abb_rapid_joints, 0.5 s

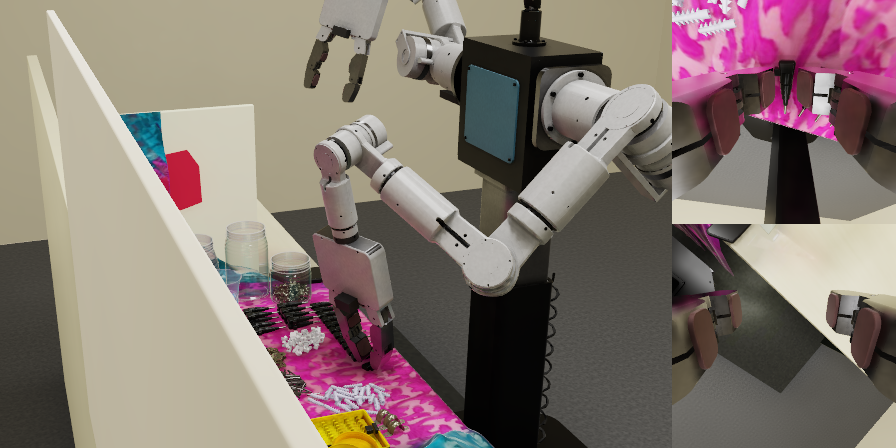R joints 101 37 111 99 -53 96 -23, 256 -522 408, 30 -3 -95, 61 -76 22, 101. L joints -134 -91 136 -90 -51 122 -87, 429 194 21, -23 -9 -97, 35 -94 0, 34. Camera 1044 1641 870, -33 -88 -34, -94 35 0
T_ROB_R: MoveAbsJ [101.5,36.6,110.9,99.2,-53.4,95.9,-22.7], vmax, fine, tool0;
T_ROB_R: g_MoveTo 101.0;
T_ROB_L: MoveAbsJ [-134.2,-91.3,135.8,-90.1,-50.8,121.9,-86.8], vmax, fine, tool0;
T_ROB_L: g_MoveTo 34.4;

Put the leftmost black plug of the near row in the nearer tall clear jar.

T_ROB_L: MoveAbsJ [-133.3,-91.0,136.3,-90.2,-50.1,121.1,-86.4], vmax, fine, tool0;
T_ROB_L: g_MoveTo 17.4;
